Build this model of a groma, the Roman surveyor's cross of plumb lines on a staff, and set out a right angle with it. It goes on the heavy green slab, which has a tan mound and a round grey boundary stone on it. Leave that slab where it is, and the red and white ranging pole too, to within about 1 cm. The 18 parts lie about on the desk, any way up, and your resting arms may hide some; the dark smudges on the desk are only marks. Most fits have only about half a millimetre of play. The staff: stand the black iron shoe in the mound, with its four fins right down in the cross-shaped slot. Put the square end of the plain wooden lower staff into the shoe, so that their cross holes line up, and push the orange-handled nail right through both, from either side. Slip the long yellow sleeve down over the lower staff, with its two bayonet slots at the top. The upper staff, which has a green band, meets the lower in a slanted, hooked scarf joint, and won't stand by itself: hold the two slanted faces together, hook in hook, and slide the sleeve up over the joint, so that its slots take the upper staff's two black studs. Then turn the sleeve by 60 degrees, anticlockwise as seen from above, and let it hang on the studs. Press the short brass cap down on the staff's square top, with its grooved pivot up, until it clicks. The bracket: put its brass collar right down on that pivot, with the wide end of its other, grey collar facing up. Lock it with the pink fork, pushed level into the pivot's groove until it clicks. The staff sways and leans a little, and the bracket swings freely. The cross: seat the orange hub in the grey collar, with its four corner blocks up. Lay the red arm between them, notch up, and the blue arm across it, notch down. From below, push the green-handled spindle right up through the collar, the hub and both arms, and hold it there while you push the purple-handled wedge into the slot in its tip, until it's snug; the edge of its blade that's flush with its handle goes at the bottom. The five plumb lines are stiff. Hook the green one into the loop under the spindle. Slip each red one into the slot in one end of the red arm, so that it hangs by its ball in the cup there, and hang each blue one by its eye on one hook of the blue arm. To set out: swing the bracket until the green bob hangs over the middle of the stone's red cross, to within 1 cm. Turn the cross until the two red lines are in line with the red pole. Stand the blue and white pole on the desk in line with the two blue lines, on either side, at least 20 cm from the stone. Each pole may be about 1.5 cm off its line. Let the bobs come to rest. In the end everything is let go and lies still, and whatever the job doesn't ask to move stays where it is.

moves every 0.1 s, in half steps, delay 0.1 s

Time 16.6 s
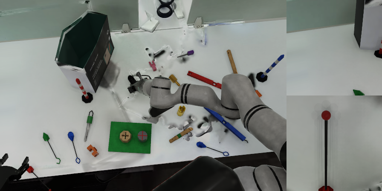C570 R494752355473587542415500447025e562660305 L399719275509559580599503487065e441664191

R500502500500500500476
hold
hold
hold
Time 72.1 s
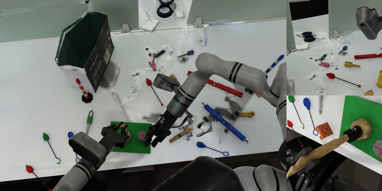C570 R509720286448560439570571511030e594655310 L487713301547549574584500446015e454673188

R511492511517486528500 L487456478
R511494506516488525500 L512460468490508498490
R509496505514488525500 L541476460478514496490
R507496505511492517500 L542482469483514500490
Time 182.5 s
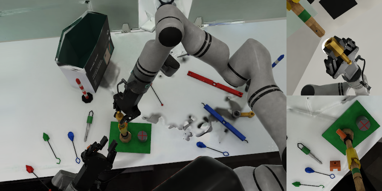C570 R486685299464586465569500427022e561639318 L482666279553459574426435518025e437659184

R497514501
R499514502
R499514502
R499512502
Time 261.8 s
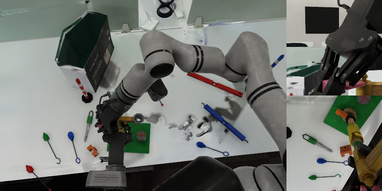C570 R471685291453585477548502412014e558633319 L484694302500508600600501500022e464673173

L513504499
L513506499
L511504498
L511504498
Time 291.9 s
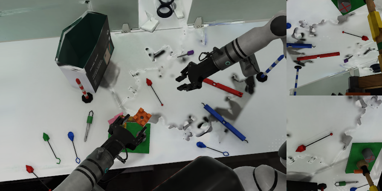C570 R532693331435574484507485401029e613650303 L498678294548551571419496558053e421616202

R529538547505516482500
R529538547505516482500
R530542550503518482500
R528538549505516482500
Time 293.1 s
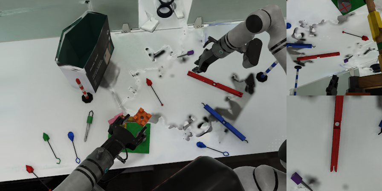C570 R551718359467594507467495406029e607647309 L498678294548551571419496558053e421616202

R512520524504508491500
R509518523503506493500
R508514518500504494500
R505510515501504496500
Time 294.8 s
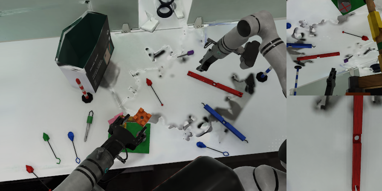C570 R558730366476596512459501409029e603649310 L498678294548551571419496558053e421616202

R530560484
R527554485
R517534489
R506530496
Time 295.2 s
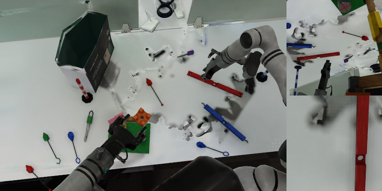C570 R564741363477597511459501409029e604654306 L498678294548551571419496558053e421616202

R503532499
R499528497
R497520501
R497518501
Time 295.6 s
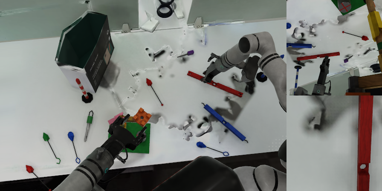C570 R565748362477597511458501409029e603656305 L498678294548551571419496558053e421616202

R500516500
R498510499
R497508501498502499495
R497512503500500500495
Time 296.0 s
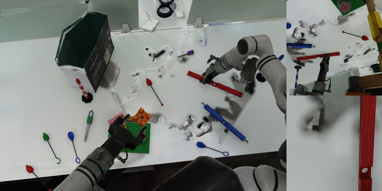C570 R565751362477597511458500409028e601657305 L498678294548551571419496558053e421616202

R495512502
R496508499500500500475
R497502501500500500476
R499500502500500500485
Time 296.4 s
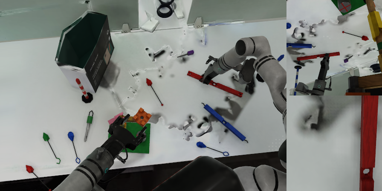C570 R564753362477597511458500409016e600658305 L498678294548551571419496558053e421616202

R499500502500500500485
R500500500500500500485
hold
hold
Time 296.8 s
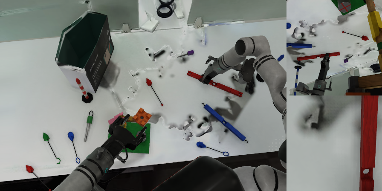C570 R564753362477597511458500409016e600657306 L498678294548551571419496558053e421615202

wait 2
R500470500 L490496488
R500440500 L477494476
R507440505 L473496475499500497500
R503442499 L471502474497498490500
R494434493 L465506469496494483500
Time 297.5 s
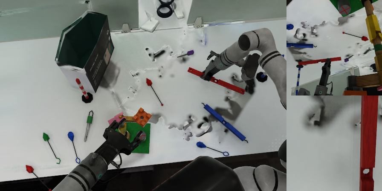C570 R563744362477597511459500409016e603655306 L495676290549551571419497559053e421612197

R493434495500502500490 L463510469496494483500
R490436492 L469510475496494481500
R482434487 L473510481495494479500
R478432485 L473512481495494479500
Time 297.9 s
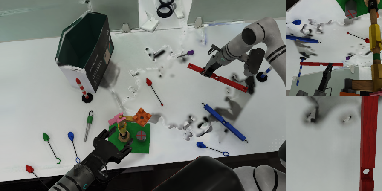C570 R560730360477597511457499410016e608651306 L488677284554545571418510556053e421612187

R490458492 L483508489496496488500
R488458493502500501490 L486506492497496486500
R482444487 L483502494497494480500
R476432484502502501490 L477508493495492479500
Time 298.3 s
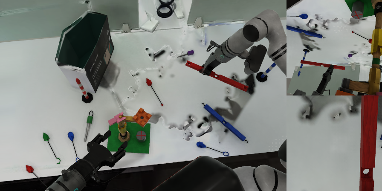C570 R557721357477597511456499410016e609648307 L485678283557540572418520554053e422613184

R486458492 L489504496497496486500
R484460492 L489500500497496486500
R479444483 L488494504494496481500
R470432482502500501490 L483496506494494481500
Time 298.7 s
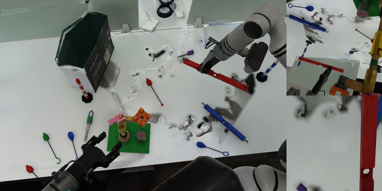C570 R554711354477597511455499411016e609645309 L482678282558535573419531550053e422614183

R484458492 L492496505498498489500
R482460491 L492490510496498488500
R477446483500502500490 L488480519494494483500
R467434479 L487474523493494480500
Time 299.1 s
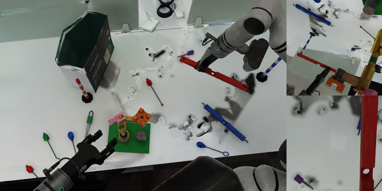C570 R548700350477597511454499411016e607641313 L478676284560530574422544545053e422615185

R481460488 L493486512496498488500
R479462488502500501490 L493482519495496490500e499502502
R474450479 L489474528491492484500e499500504
R464438478502500501490 L487468534493490485500
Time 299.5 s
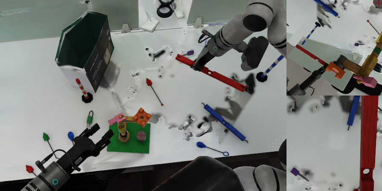C570 R543690346477597512452499412016e603636316 L476671288560527575427556539053e421614187

R479460488 L493484519495494492500
R476462484502500501490e491466512 L494482521495494492500
R468452477e484454515 L492476531492490486500
R458442475503500503490 L492470538493490485500
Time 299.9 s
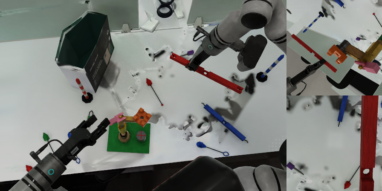C570 R537681342476596512451499413016e599630320 L475666294558525577430564532053e421612189

R476464484 L496480522495494490500
R475468482 L497494507
R465458474500504500490
R454452468e465444512
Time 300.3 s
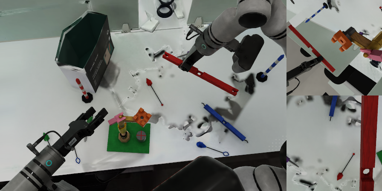C570 R530673337475596513449498414016e594624322 L474663298557524579433569528053e421611191

R473470481e488452504
R470470482504500501490
R460468470502504501490
R447464460501502503490
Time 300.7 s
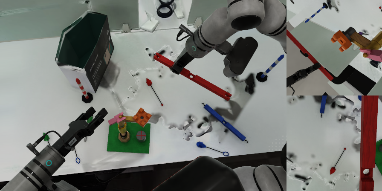C570 R523666332476596514447499415016e587616324 L474663298557524579433569527053e421611191

R467478475e475466499
R467486475e475466499
R454484468502504501490
R440482456
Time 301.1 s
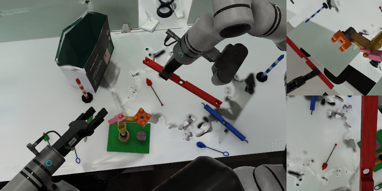C570 R515663325475596514446499416016e580610324 L474663298557524579433569527053e421611191

R463488473
R465502474499502502490
R453514465
R441514454501500503490e444490489
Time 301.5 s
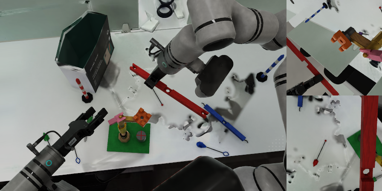C570 R506662319475596515443498418016e570608323 L474663298557524579433569527053e421611191

R464506471e469486492
R470512478502500501490
R468524477
R464522471499500502490
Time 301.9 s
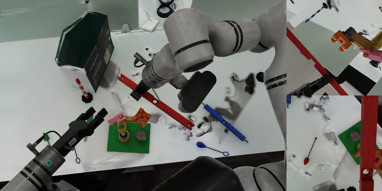C570 R500665313475595516442498418016e563607322 L474663298557524579433569527053e421611191

R472518479
R479514483
R485514488
R489514494
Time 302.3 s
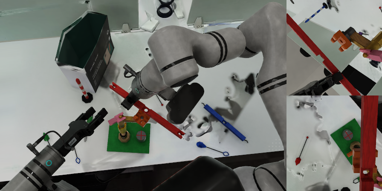C570 R493669309474595516442498419016e557609320 L474663298557524579433569527053e421611191

R493514495
R495514496
R495514496
R495514496
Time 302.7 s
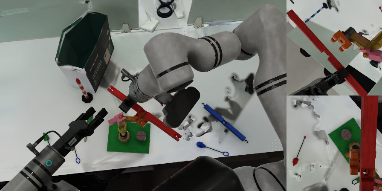C570 R492672308474595516442498419016e556611320 L474663298557524579433569527053e421611191

R497512497
R498506499
hold
hold
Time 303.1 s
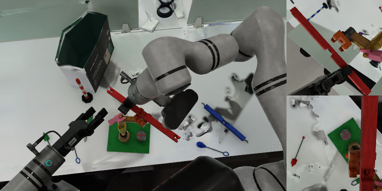C570 R491674307474595516442498418016e555612320 L474663298557524579433569527053e421611191

hold
R500508500500502500490
R499514502
R500510500
R498508499
R498510499
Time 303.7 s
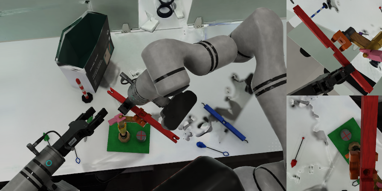C570 R491676307474595516441498419016e555613320 L474663298557524579433569527053e421611191

R500510500
R500508500
R500506500
R501506498
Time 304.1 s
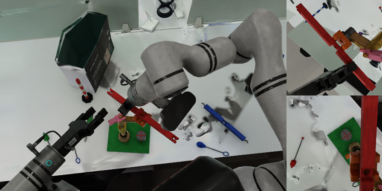C570 R491677308474595516441498419016e555614320 L474663298557524579433569527053e421611191

R501506498
R500506500
hold
hold
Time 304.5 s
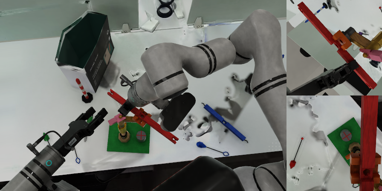C570 R491679307474595516441498419016e555615320 L474663298557524579433569527053e421611191

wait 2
R500506500
R500512500
R501510498497500501490
R501504498
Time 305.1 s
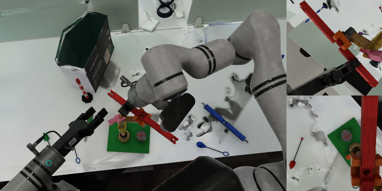C570 R491680307474595516441497419016e555616320 L474663298557524579433569527053e421611191

hold
hold
hold
R500500500500500500516
R500500500500500500516
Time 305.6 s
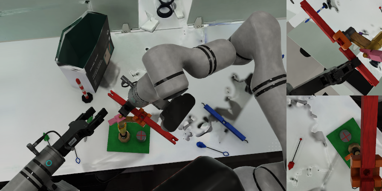C570 R491680307474595515441497419017e556616320 L474663298557524579433569527053e421611191

R500500500500500500513
hold
hold
hold
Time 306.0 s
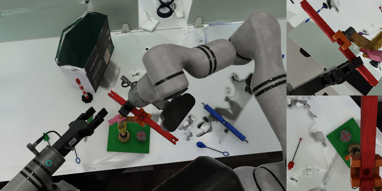C570 R491680307473595515441496419030e556616320 L474663298557524579433569527053e421611191

R505480498
R510462495
R510452495
R513452494
R535466509499502497500
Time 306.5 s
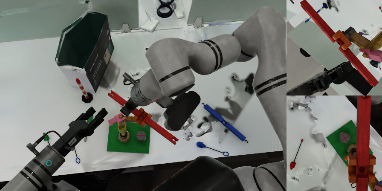C570 R493674306474595515441496419030e557613321 L474663298557524579433569527053e421611191

R557482524498504493500
R569490533497506492500
R565498531496504494500
R567510532497506492500
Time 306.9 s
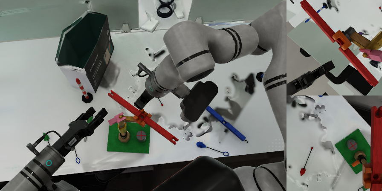C570 R504670310478597513440497420030e565610323 L474663298557524579433569527053e421611191

R568514530497506492500
R566520529497504492500
R564528529497506492500
R561532525496506494500
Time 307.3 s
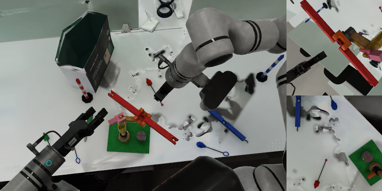C570 R518674316483598511438498422030e576613324 L474663298557524579433569527053e421611191

R557536524496504494500
R555540525496504494500
R555540525496506494500
R553544524498506495500
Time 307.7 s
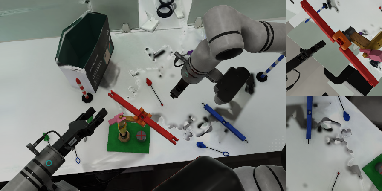C570 R529682320488599508436498423030e587617324 L474663298557524579433569527053e421611191

R549548523498504495500
R548550520496504494500
R549552518496506494500
R546554520498506495500
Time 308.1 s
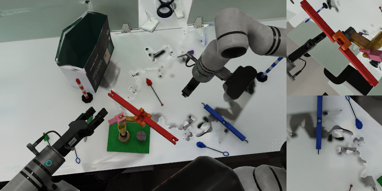C570 R539692324492600506435499424030e596622322 L474663298557524579433569527053e421611191

R546554520498504495500
R526532510
R524534509496504499500
R531550514496502499500
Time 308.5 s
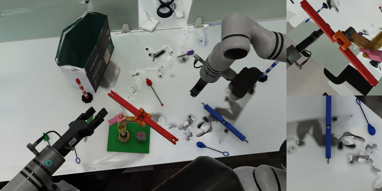C570 R547701328495600504434500425030e603627319 L474663298557524579433569527053e421611191

R541560516498504495500
R537560514498504495500
R536560513497504497500
R532556510497504497500
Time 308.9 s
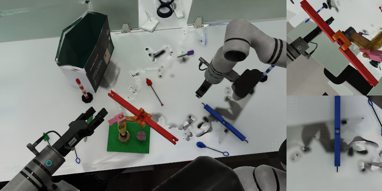C570 R554712331498600503433500426030e607631316 L474663298557524579433569527053e421611191

R521536506
R515530506
R516532508499502497500
R518530505
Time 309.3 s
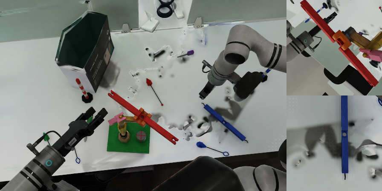C570 R559721333499600502432501427030e609635314 L474663298557524579433569527053e421611191

R511522504
R509520504
R509516504
R507514503498502499500
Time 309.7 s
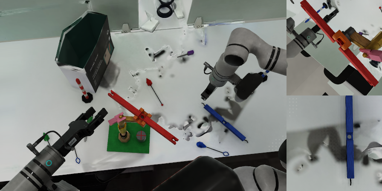C570 R562725333500600501432501427030e610637313 L474663298557524579433569527053e421611191

R507514503
R506514502
R507512503
R506508502
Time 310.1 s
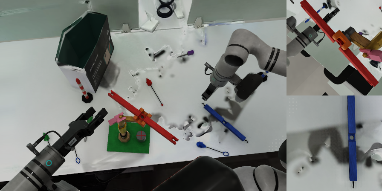C570 R563728334500600501431501428030e610638312 L474663298557524579433569527053e421611191

R502504501
hold
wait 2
R516522485493500491500
R530542471487500484500
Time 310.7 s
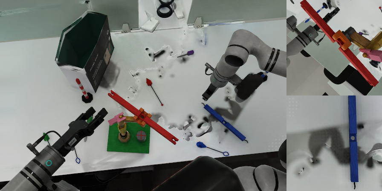C570 R563728334500600500431501428030e610638312 L474663298557524579433569527053e421611191

R531546465484500485500
R530546466486500486500
R532546467486500486500
R527542469488500487500
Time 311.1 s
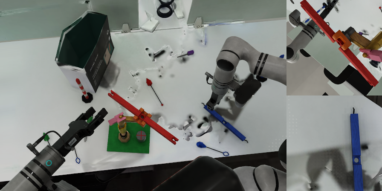C570 R572739327513599489431501428030e606643312 L474663298557524579433569527053e421611191

R516526480493500491500
R507522488
R507526492496500499500
R508526490
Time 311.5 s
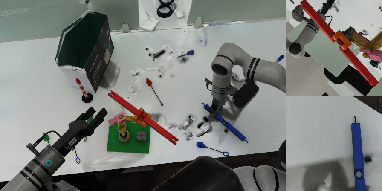C570 R575745323518597484431501428030e603647312 L474663298557524579433569527053e421611191

R505520491499500497500
R507516492
R504514495498500499500
R503510497
